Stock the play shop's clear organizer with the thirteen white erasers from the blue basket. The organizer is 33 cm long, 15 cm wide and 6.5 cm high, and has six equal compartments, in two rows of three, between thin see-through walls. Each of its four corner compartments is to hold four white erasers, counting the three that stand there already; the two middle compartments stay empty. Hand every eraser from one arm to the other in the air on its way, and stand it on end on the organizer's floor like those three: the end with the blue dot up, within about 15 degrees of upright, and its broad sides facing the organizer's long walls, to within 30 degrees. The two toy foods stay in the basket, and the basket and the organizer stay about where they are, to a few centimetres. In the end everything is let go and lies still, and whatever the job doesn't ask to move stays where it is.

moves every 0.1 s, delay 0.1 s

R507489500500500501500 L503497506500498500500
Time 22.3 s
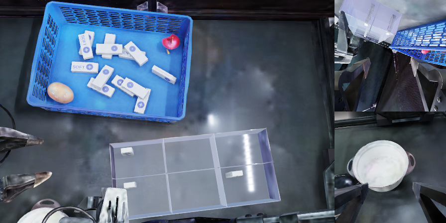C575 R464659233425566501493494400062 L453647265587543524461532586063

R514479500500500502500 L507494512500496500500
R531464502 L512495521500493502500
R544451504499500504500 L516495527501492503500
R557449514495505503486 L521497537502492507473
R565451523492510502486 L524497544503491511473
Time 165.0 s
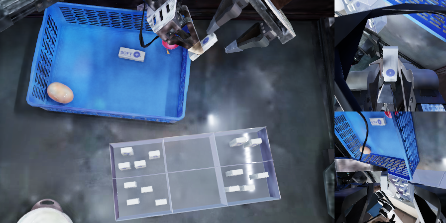C575 R528636317431566471428442539047 L523640314571559461496558582019

R495500498500500501483 L504496494
R498498499500500501489 L504496496
R499497500 L503496496
R500497500 L503497496
R500496500 L502497498
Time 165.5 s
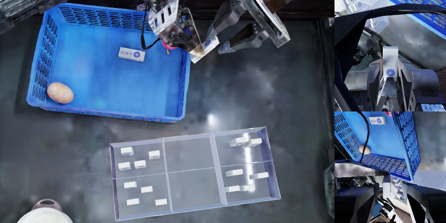C575 R527637317431566470428443539031 L523640314571558461498558582019

R500496500 L502498498
R500497500 L501498499
R500497500
R500497500
R500497500
R500497500
R500497501
R500497500
R500497500
R500498501
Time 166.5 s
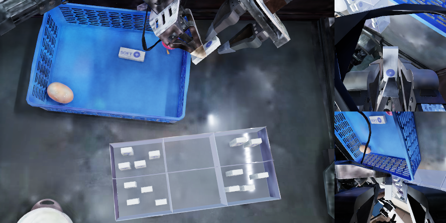C575 R527637316431566470428442539031 L524640313571558460498558582019

hold
hold
hold
R499499500501500500469
R500500501501501500469
R500499501501500500483
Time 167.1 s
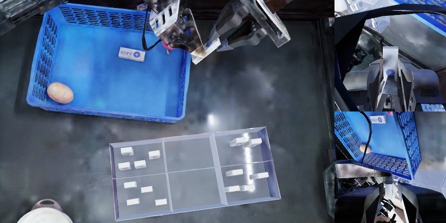C575 R527636316430565471429442539009 L524640313571558460499558582019

R500501501500500500492
R500501500500500500492
R500501500500500500493
L500500500499500500521
L500500500499500500521
L500500500500500500517
hold
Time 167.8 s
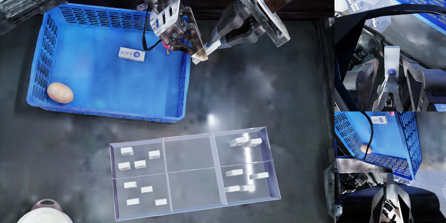C575 R527636317430566471429441539008 L524639313571558460499558581038

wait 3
L495494505500499500500
L491486510501498499500
R507490505502499500493 L484482512
R513481511505498500493 L478478512502499500500
R518477503514486498493 L469481507506503503500
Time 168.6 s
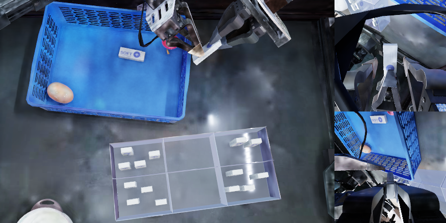C575 R528636317431566470428442538008 L521637315571558461498558582038

R520478492523475495493 L463485502509506506500
R516488472529462492493 L460491502516511510500
R513496458532455491493 L460496504521515514500
R508502449533450492493 L461513513524517521500
R507507447532449492493 L464524521526518524500
